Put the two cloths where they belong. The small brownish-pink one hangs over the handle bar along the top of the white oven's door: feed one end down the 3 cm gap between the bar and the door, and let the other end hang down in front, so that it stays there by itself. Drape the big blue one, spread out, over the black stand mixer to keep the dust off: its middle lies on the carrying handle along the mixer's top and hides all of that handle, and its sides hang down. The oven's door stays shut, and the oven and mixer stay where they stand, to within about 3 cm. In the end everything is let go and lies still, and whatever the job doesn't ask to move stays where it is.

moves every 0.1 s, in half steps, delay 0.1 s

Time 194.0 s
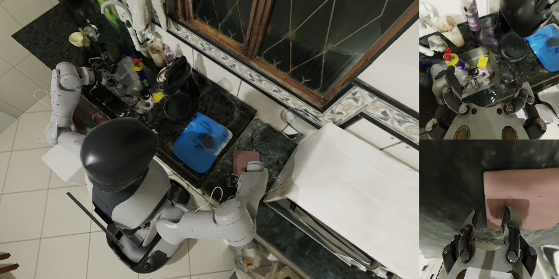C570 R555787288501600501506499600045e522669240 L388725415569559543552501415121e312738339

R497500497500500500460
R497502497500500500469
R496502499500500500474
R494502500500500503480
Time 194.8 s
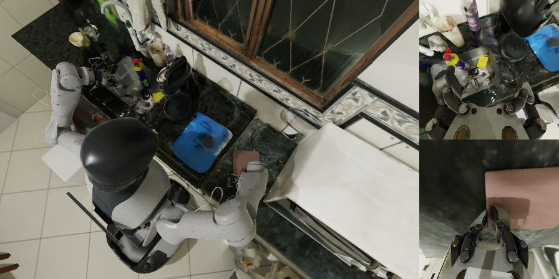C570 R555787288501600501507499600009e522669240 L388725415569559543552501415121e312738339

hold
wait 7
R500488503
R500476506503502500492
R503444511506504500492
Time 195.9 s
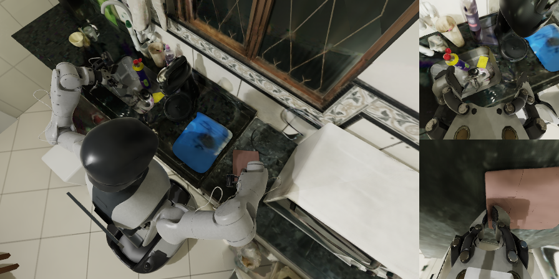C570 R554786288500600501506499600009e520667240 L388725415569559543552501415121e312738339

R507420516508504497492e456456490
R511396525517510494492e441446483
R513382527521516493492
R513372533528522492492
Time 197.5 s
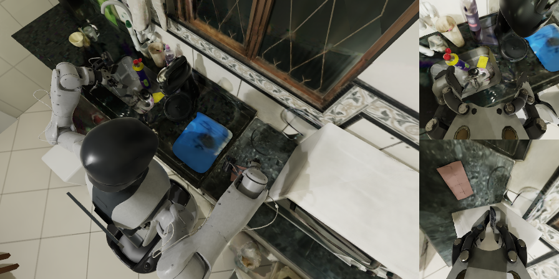C570 R552725300522583552533444576000e486651212 L388725415569559543552501415121e312738339

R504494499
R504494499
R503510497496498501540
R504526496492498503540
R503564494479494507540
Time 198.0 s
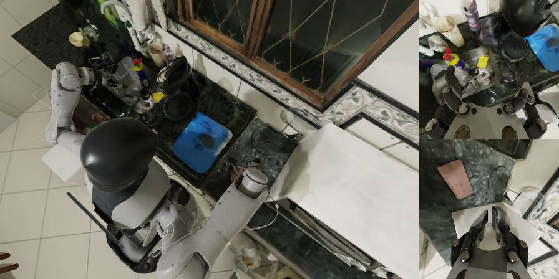C570 R553726299522584550533446577027e488651214 L388725415569559543552501415121e312738339

R503592492469490511528
R501610490463490514515
R501616490462490516506e559506596
R499618490463490514500e554510605
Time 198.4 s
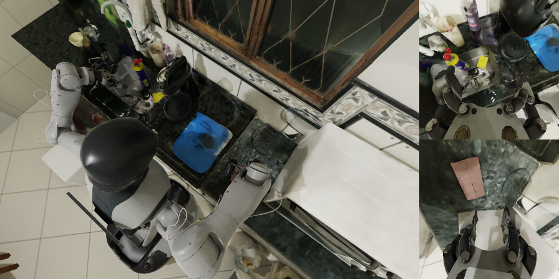C570 R553746297511595530531468590054e497652226 L388725415569559543552501415121e312738339

R501616487463490511500
R500604489465490510500
R499596490467492510500
R499570493479494507500
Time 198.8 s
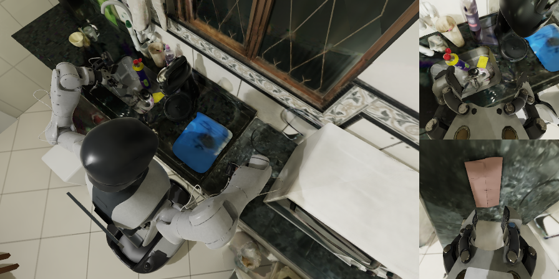C570 R554766295504600507527492596054e505655243 L388725415569559543552501415121e312738339

R497548494486496506500e506516559
R500520497493498501500e494504540
R503508497
hold
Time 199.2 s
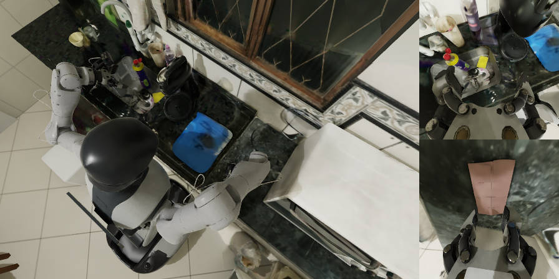C570 R553772294502600501525499597054e508658252 L388725415569559543552501415121e312738339

hold
hold
R499502501500506500500
R496502504500514500500
R490504504499528501500
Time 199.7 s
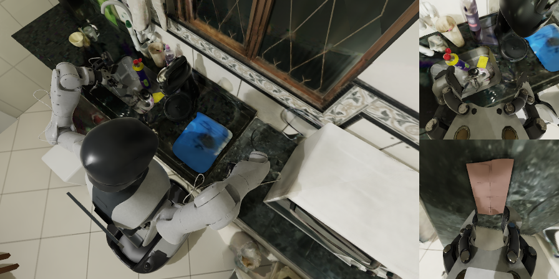C570 R553772295502600502530498595054e506658254 L388725415569559543552501415121e312738339

R486506508499538501500
R483508508499544501500e460496557
R482510510497548500500e452498568
R484510507494550497500
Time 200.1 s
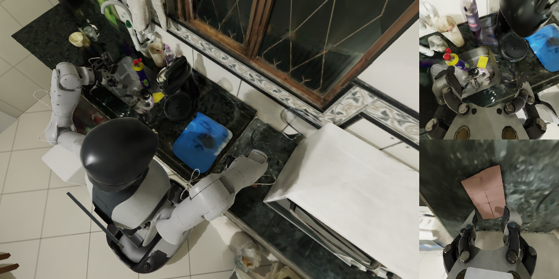C570 R550773298501600502559498581054e501658261 L388725415569559543552501415121e312738339

R480510508496550499500
R482508507497550500500
R483508508497550500500
R483508508496550499500
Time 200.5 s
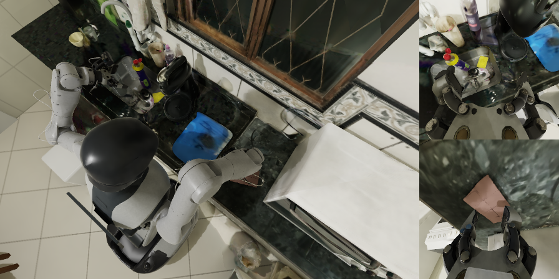C570 R545775301501600502585498553054e493659272 L388725415569559543552501415121e312738339

R482510510494550500500e473512533
R480510508496550501500e484508518
R479510516501550501500
R480508514499550499500
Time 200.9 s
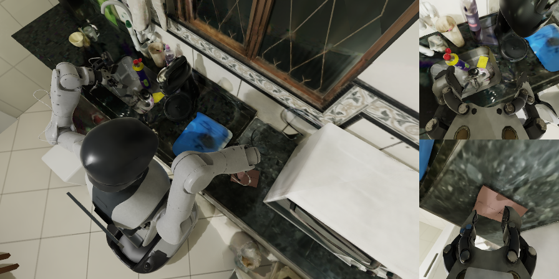C570 R541776304500600501598500517054e487661278 L388725415569559543552501415121e312738339

R482510510497550500500e497500500
R483510508497546500500e520490480
R477506514501542504500
R484502513501528501500
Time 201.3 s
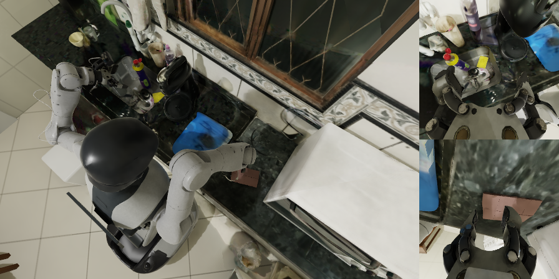C570 R538778306500600499598499483054e486662279 L388725415569559543552501415121e312738339

R492502508500518500500
R493502504500508500500e518492482
R497500503e520492480
R496498504
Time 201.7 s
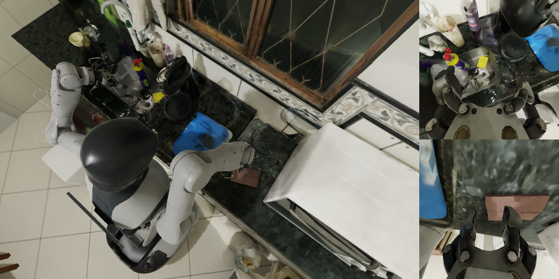C570 R537779307501600499597499475054e487661278 L388725415569559543552501415121e312738339

hold
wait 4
R500516500
R500534500
R497546497
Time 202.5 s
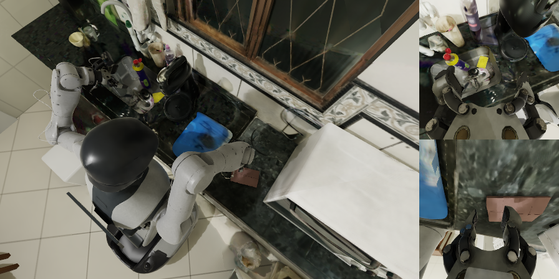C570 R537781307501600500597499475054e490662277 L388725415569559543552501415121e312738339

R497546497e535518504
R497534497e533510496
R494520500
R497510500
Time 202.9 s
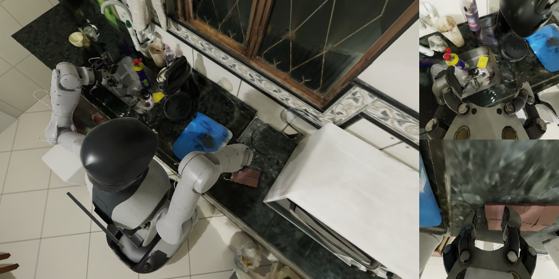C570 R537787307501600500597499475054e494664278 L388725415569559543552501415121e312738339

R497506500
R497504500
R497504500
R499504499
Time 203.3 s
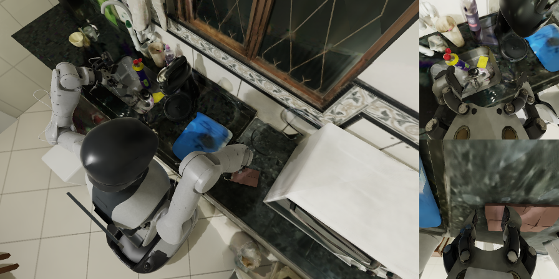C570 R537787307501600500597499475054e494664278 L388725415569559543552501415121e312738339

R499504499
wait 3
R499502499500500500460
R499502499500500500460
R496502499500500503460
